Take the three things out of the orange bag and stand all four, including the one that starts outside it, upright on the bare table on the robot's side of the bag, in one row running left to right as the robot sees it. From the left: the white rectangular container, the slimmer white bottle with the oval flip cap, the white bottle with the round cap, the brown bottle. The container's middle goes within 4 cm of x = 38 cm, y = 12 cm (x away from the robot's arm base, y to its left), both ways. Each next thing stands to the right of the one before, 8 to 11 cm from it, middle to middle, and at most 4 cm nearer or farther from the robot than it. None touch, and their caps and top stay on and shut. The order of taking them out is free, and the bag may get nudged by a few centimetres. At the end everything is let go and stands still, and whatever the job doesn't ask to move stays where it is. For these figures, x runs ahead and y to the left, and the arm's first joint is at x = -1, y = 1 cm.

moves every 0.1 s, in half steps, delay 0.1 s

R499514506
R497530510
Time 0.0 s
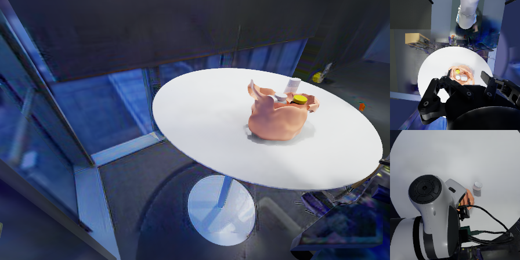C539 R594475345519597488420509441088e647410255

R495562522501502503500
R494588533503504504500
R493614542505508507500
R493630546508512511500
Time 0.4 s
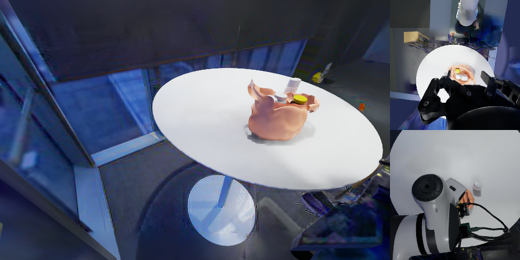C539 R593483347518598489420508441088e646410256

R492638548510516512500
R493640546509518514500
R493638544509518514472
R492636545509518516472
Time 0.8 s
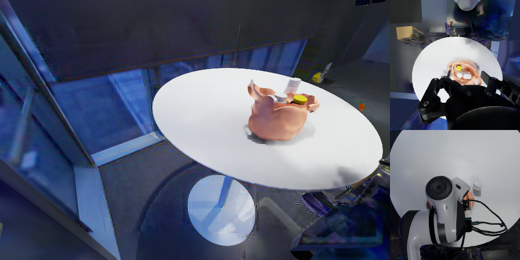C539 R591503355513599492417507445087e644410261

R491636543509520516475
R491638543509520516486
R493636539509518514500
R493632535507518513500
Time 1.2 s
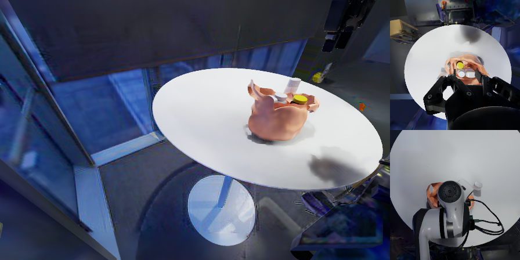C539 R590524362505600497413503451060e640411268

R494620528506514510500
R496610525505512507500
R498590517503508504500
R498576512501508503500
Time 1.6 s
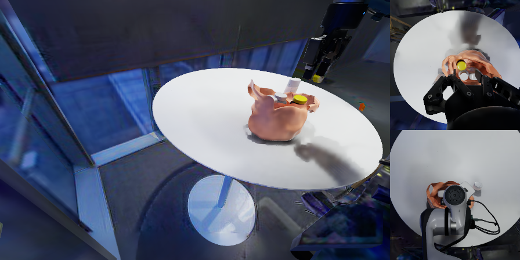C539 R589543365501600499411501455060e635413277

R500554509501506503500
R500540509501506503500
R501522507
R500510504
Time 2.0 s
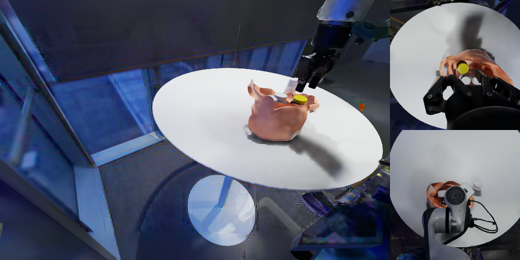C539 R589552366501600499410500456060e632415283

R501502503
R501498503
R501498503
R501498503
R503498504
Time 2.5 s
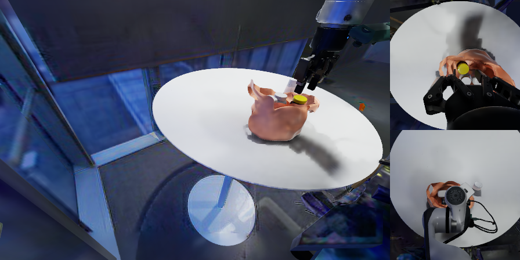C539 R588553366500600499410500457060e632415283

hold
hold
hold
hold
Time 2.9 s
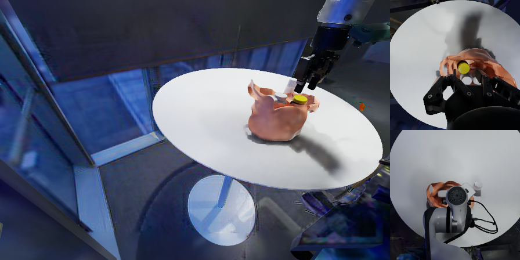C539 R589553367500600500409500458060e632415283

hold
R499504497
R499510497
R499512497
R498516499
R498520499
R497520501
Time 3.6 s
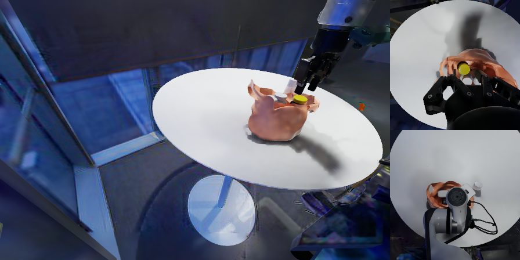C539 R589554366500600500409500458060e632415284

R497522501
R495524502
R495520502
R495522502
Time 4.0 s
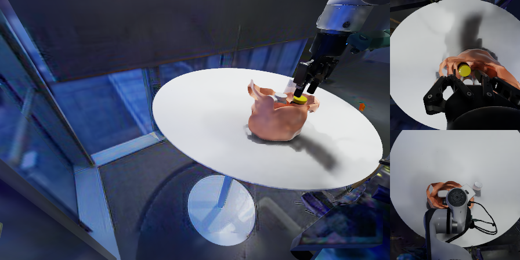C539 R589556366500600500409500458060e631416285

R495522502
R495520502
R495522502
R495522502
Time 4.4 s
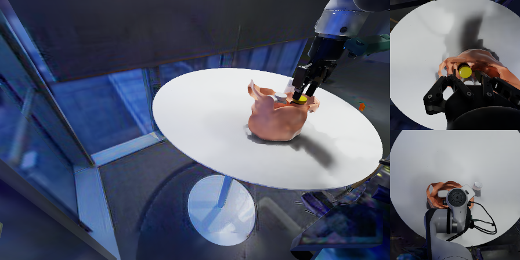C539 R589558366500600500409500458060e630417286

R495520502
R494522499
R494524499
R493520501
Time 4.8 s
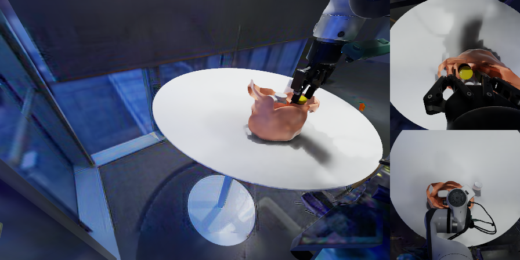C539 R590561366500600500409500459060e629417288

R493516501
R493510501
R493506501
R493506501
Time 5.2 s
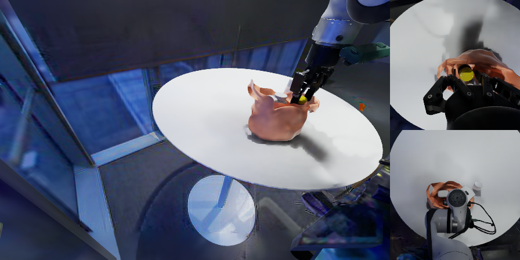C539 R590562366500600500409500459060e629418289

R493506501500498500460
R493506501500498500460
R495504502500498500460
R496502503500498500460
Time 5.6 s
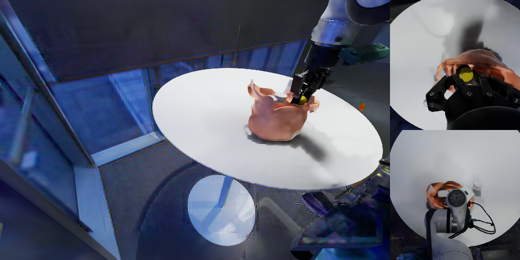C539 R589563366500600500409500458044e628418289

R496502503500498500460
R498502504500498500460
R498500504500498500460
R499502502
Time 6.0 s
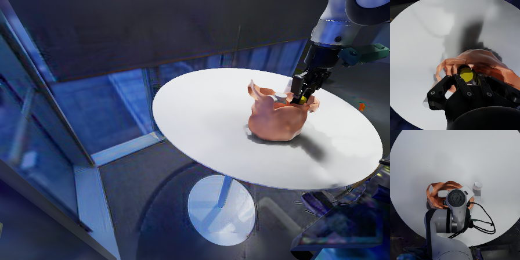C539 R589563366500600500409500458040e628418289

R497486501
R496470500
R492448498
R491428495
R494394490
R496366486
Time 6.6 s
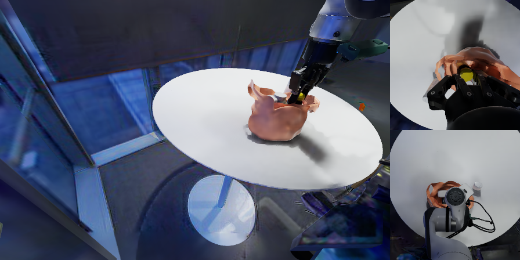C539 R587559367499600501410500457040e629417287

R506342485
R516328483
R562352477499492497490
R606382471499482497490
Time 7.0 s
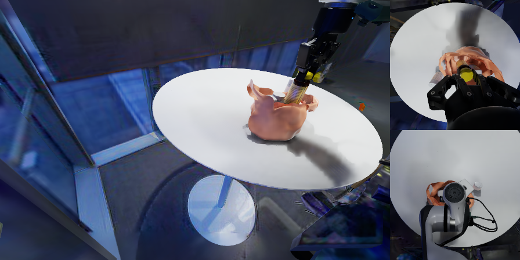C539 R585540368498600500410498456037e635413278

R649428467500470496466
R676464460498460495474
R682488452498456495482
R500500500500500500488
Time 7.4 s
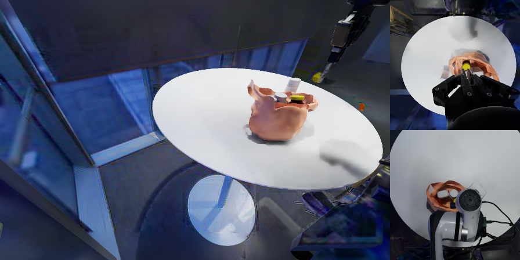C539 R602529367498600501417499445007e643411268

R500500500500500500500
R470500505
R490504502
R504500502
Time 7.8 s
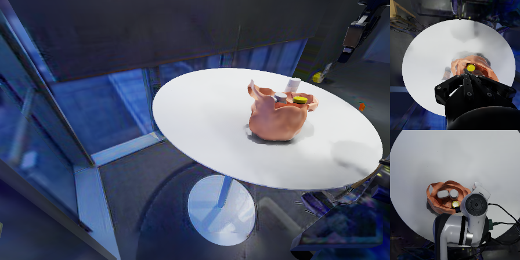C539 R605529366498600501419499441000e644410266

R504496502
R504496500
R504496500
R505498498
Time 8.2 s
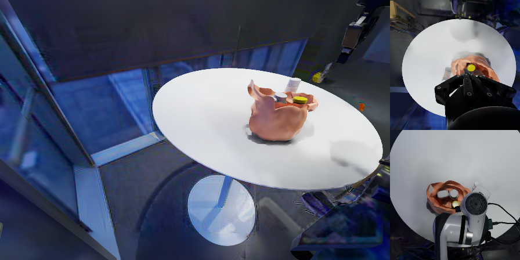C539 R605530367498600501419499442000e644411266

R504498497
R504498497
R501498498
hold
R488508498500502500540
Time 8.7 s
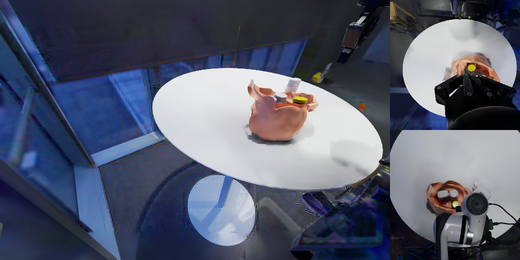C539 R605530367498600501418499442000e644411267

R472518497500504500540
R446542496499518497540
R421564494499530497540
R412586496497536496538
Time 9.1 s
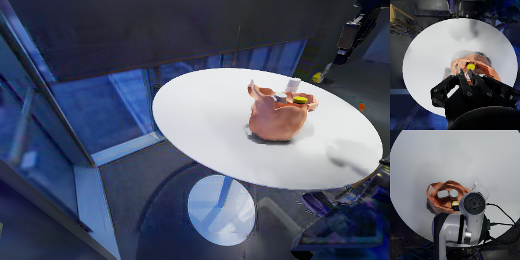C539 R602531366498600501415499447027e643411268

R415600498497538496529
R437598503496530498519
R455590508498522499509
R475572509498512499500
